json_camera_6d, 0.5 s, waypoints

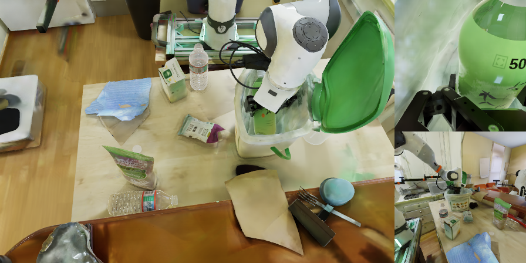R 207 -60 794, -2 36 93, 99 -12 7, 74. Camera 779, -1 -46 -89
{"arm": {"position": [0.207, -0.060, 0.794], "rotation": [-0.136, -0.925, 0.355, 0.990, -0.120, 0.069], "gripper": 0.074}}

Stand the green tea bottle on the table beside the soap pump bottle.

{"arm": {"position": [0.207, -0.061, 0.793], "rotation": [-0.145, -0.924, 0.353, 0.989, -0.127, 0.073], "gripper": 0.034}}
